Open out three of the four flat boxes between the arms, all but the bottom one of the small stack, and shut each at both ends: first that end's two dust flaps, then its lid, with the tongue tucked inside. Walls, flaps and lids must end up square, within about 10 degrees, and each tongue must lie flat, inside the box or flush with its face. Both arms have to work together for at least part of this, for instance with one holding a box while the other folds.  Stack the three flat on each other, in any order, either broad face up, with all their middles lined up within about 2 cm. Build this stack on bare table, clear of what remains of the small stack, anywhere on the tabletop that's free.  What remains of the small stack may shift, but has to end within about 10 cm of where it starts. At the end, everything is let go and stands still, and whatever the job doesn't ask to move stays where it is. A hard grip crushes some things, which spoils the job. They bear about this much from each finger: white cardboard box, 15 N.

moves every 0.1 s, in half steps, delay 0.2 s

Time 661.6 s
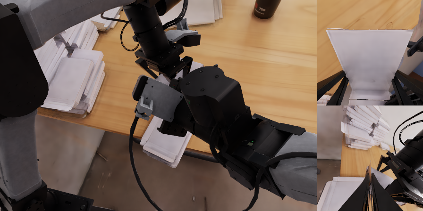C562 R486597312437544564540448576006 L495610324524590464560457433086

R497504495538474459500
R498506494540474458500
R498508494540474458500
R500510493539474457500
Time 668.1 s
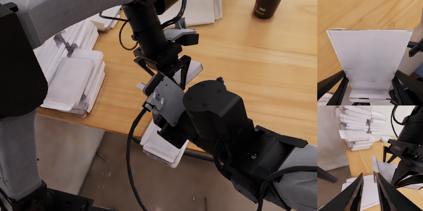C562 R487600308437544564562479576032 L494610325524591466561458432086

R475502502478514526500 L505498497
R478508499485508517500 L503498498
R484516501489506512500
R489522502493504507500
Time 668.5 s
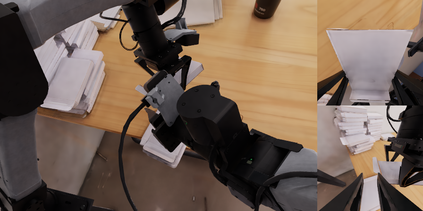C562 R486599307437543564569494572032 L494610324524590465561457433086

R494528502495502503500
R498532501
R501536502493500500500
R504540502493500500500
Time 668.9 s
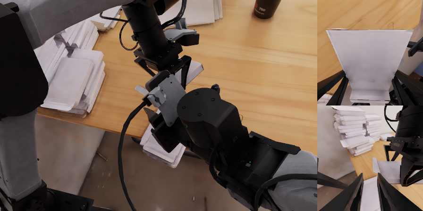C562 R485599307436541565571498571032 L494610324524590465560457433086

R507544503492500498500
R508544505491500496500
R508544505490500495500
R507542507490500495500
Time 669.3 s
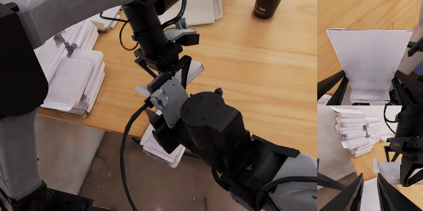C562 R485599307435538566570498571032 L494610324525590465561457433086

R511542510490502495500
R512540511490502495500
R512540511490502495500
R512540511491502494500
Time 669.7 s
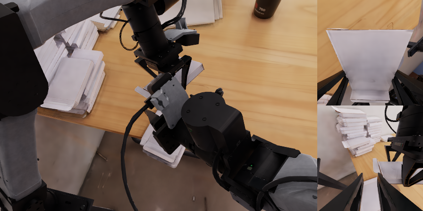C562 R485599306434539565570499572032 L494610324525590465561457433086

R511540510491504494500
R511540510491504494500
R511540510491504494500
R508538509491504494500
